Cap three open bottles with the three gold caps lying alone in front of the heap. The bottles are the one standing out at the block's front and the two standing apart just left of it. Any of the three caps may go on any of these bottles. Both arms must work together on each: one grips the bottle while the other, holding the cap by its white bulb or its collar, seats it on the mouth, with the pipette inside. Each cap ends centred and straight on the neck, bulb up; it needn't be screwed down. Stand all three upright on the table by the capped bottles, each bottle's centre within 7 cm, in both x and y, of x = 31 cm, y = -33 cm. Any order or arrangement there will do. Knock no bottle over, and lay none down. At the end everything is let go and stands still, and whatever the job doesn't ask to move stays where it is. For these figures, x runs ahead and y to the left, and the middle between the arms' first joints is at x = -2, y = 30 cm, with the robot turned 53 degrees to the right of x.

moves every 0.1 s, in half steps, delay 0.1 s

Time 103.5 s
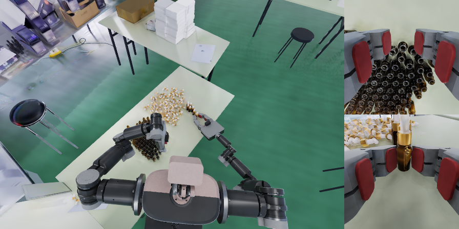C558 R555815440452532582587503550023e619768298 L490799365508600499486500401051e432724348

hold
hold
hold
L500500500500500500506
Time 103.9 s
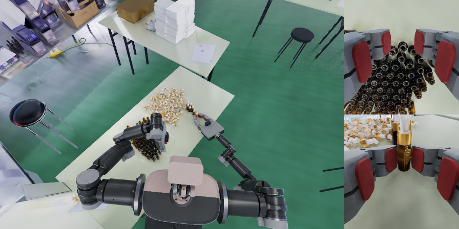C558 R555815440452532582587503550023e619768298 L490799365508600499486500401051e432724348

hold
hold
L500500500500500500505
hold
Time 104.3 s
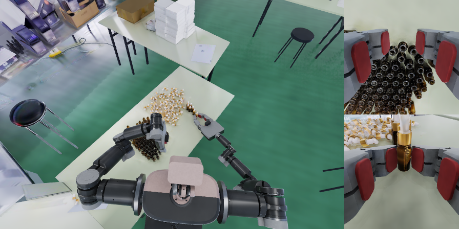C558 R555815440452532582587503550023e619768298 L490799365508600499486500401051e432724348

hold
hold
L500500500500500500506
hold
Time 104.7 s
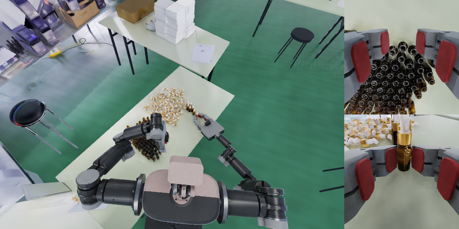C558 R555815440452532582587503550023e619768298 L490799365508600499486500401050e432724348

hold
hold
L500500500500500500505
hold
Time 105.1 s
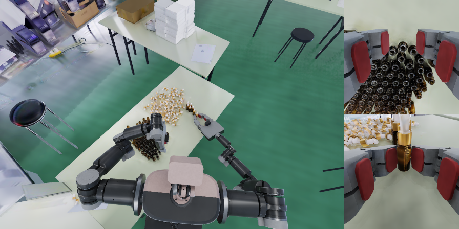C558 R555815440452532582587503550023e619768298 L490799365508600499486500401048e432724348

hold
L500500500500500500505
R500500500500500500527 L502512498500500500484
R500502500500500500527 L504522498500500500481
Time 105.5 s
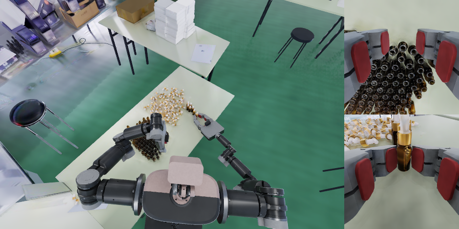C558 R555815440452532582587503550042e619768298 L490800365508600499486500401031e433725347

R500502500500500500507 L502536498
L502546500500500500507e507546483
R505496492 L498538498e508546481
R512494481 L498526496
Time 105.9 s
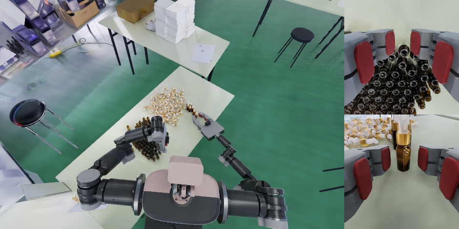C558 R555814439452531582587503550050e621768296 L490808365508600499486500401027e433730346

R517482468 L498514498
R525478460 L500504500500500500507
R519480468 Le511514491
R512484479 Le513514489
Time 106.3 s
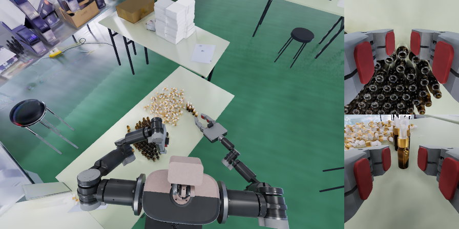C558 R560810432452532582587503550050e627770291 L490809366508600500486501401028e433733344

R507492489
L500500498500500500506
hold
hold
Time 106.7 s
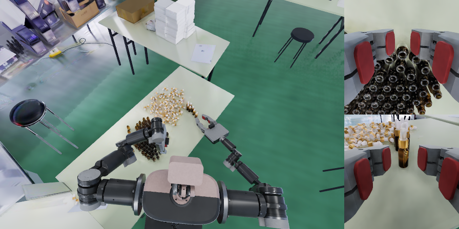C558 R560809431452531582587503550049e630769289 L490809365508600499486501401029e434735344

hold
L500500500500500500505
L500500500500500500505
hold
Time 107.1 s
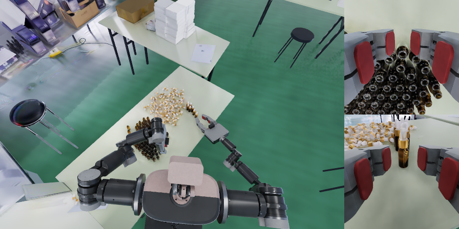C558 R560809431452531582587503550048e630769289 L490809365508600500486501401031e434735343

hold
L494500501500500500505
L488500503500500500506
L488500501
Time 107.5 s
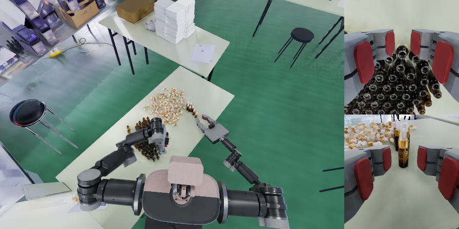C558 R560809431452531582587503550048e630769289 L489809365508600500486501401032e434735343

L490500501
L494500501
L498500500500500500505e506506495
Le506506495
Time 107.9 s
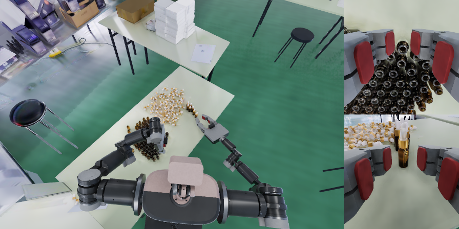C558 R560809431452531582587503550049e630769289 L487809366508600500486501401031e433736343

hold
L502500500500500500505
L500500500500500500506
hold
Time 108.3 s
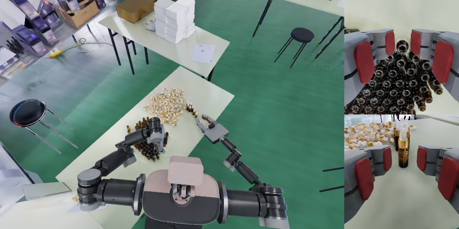C558 R560809431452531582587503550050e630769289 L488809365508600499486501401032e433736343

hold
hold
L500500500500500500505
L502502500500500500488
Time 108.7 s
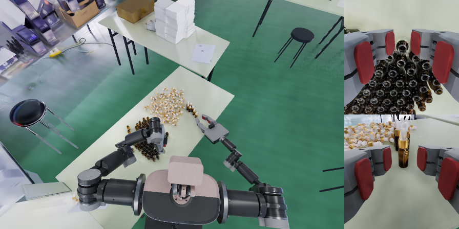C558 R560809431452531582587503550050e630769289 L488809365508600499486501401031e433736343

L500502500500500500487
hold
hold
hold
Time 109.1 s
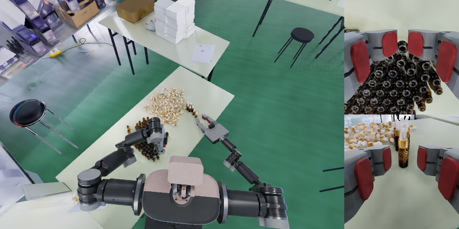C558 R560809431452531582587503550050e630769289 L488809365508600500486501401018e433737343

hold
hold
hold
hold
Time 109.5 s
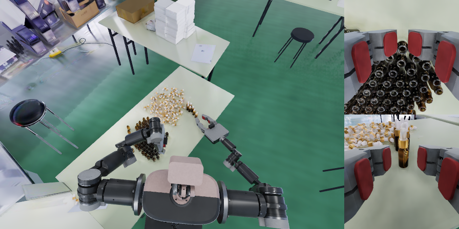C558 R560809431452531582587503550050e630769289 L488809365508600500486501401016e433737343

hold
hold
R491500485500496500500 L510492499
R479500470500494500500 L518482498
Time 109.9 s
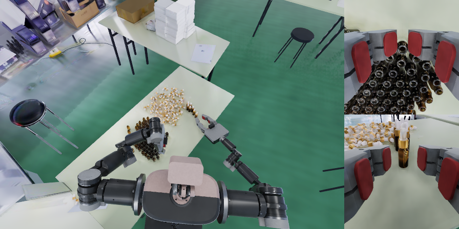C558 R560809430451532581586503551049e631770288 L488809365508600499486501401016e435735343

R462500439500490500500 L534480493500508500500
R444498413500484500500 L549484486500518500500
R437500397498482500500 L548486480500532500500
R430498390498482502500 L540488476500544500500
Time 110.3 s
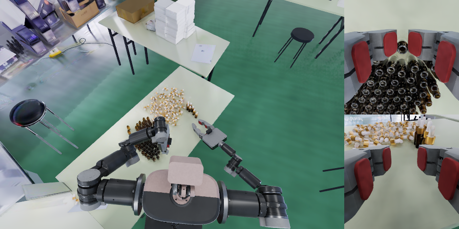C558 R549808413443531576580503560049e635770281 L497805362508600498471500404016e440731343

R430500388500480500500 L530494481500536500500
R430500388500480500500 L521502486500524500500
R430498388500480500500 L509514493500512500500
R430498388500480500500 L502524498
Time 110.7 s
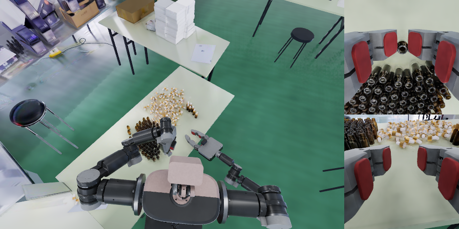C558 R533808389432531566570503571049e639771271 L502806359507600496453500412016e444728342

R430498390500480500500 L500520498
R430498390500480500500 L500512500
R435498395500482500500 L500506500
R439500401498484500500
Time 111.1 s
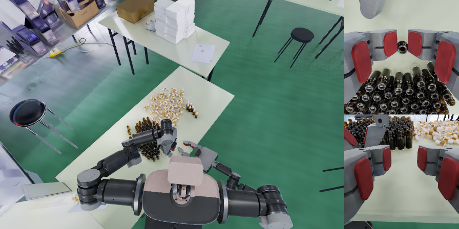C558 R518807365423531556559503580048e640771265 L502809359507600496452500412016e444729342

R456498432498488502500
R472498458500492502500
R488500481
R497500494
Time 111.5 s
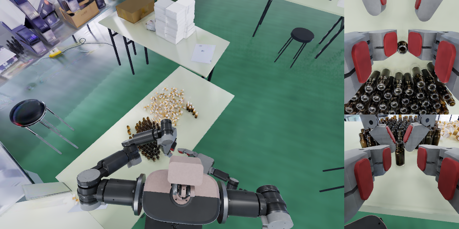C558 R511808354419531550554504584048e640771262 L502809359507600496452500412016e444729342

hold
hold
hold
hold
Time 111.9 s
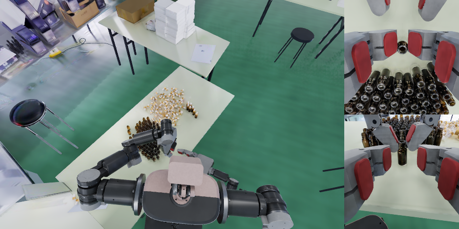C558 R511808354419531550554504584048e640771262 L502809359507600496452500412016e444729342

hold
hold
hold
hold
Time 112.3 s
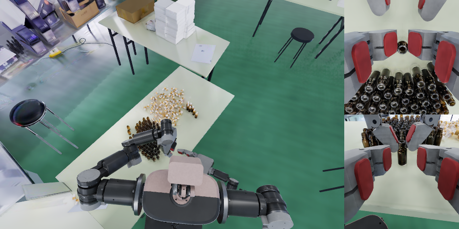C558 R511808354419531550554504584048e640771262 L502809359507600496452500412016e444729342

hold
hold
hold
hold
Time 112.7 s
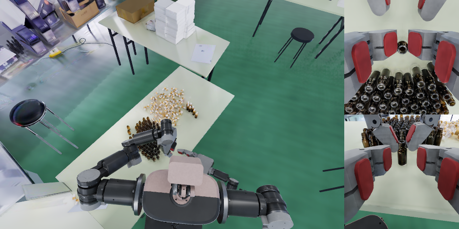C558 R511808354419531550554504584049e640771262 L502809359507600496452500412016e444729342

hold
hold
hold
hold
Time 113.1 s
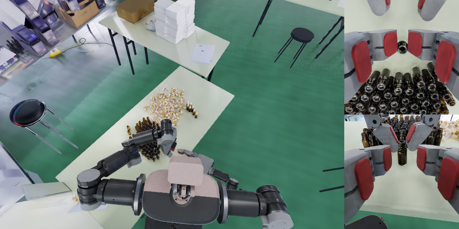C558 R511808354419531550554504584049e640771262 L502809359507600496452500412016e444729342

hold
hold
hold
hold
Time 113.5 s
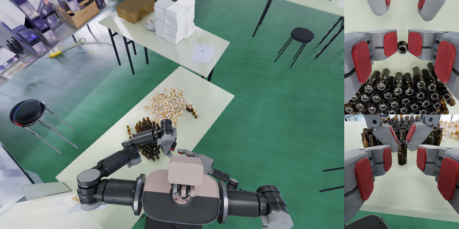C558 R511808354419531550554504584050e640771262 L502809359507600496452500412016e444729342

hold
hold
hold
hold
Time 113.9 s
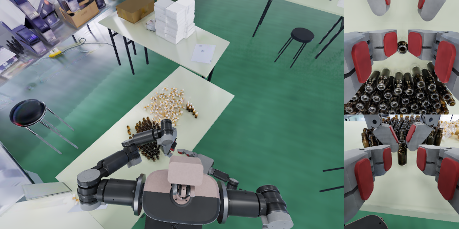C558 R511808354419531550554504584050e640771262 L502809359507600496452500412016e444729342

hold
hold
hold
hold
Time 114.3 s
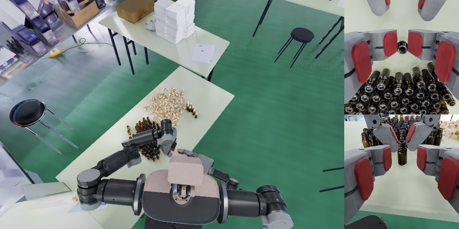C558 R511808354419531550554504584050e640771262 L502809359507600496452500412016e444729342

hold
hold
hold
hold
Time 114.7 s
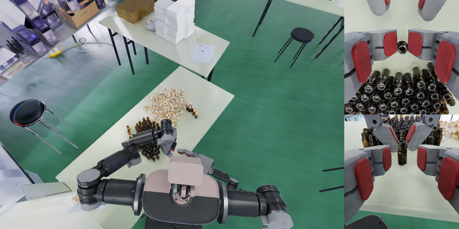C558 R511808354419531550554504584050e640771262 L502809359507600496452500412016e444729342

hold
hold
hold
hold
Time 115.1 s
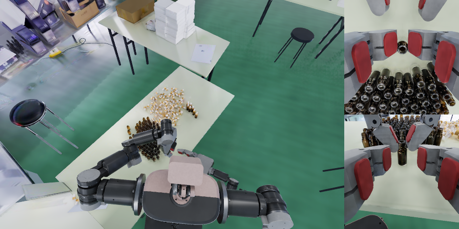C558 R511808354419531550554504584050e640771262 L502809359507600496452500412016e444729342

hold
hold
hold
hold
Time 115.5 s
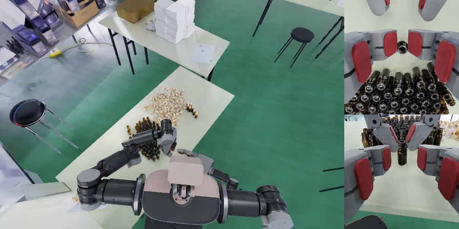C558 R511808354419531550554504584050e640771262 L502809359507600496452500412016e444729342

hold
hold
hold
hold
